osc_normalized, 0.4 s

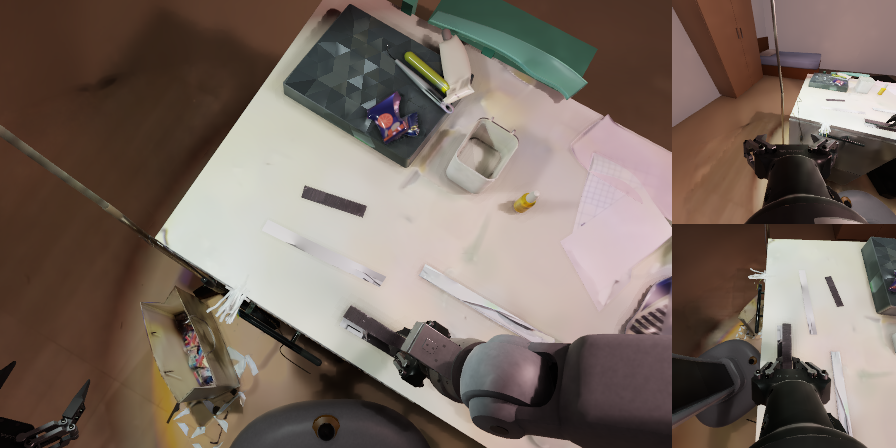R 317 -127 22, 21 28 -94, 83 -56 1, 21. L 297 343 155, 77 -21 -60, -27 -96 -1, 102. Camera 303 -30 890, 23 -1 -97, -5 -100 0

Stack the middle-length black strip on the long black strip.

[-0.055, 0.034, -0.043, -0.003, -0.001, 0.002, 0.63, 0.000, 0.000, 0.000, 0.000, 0.000, 0.000, -1.00]
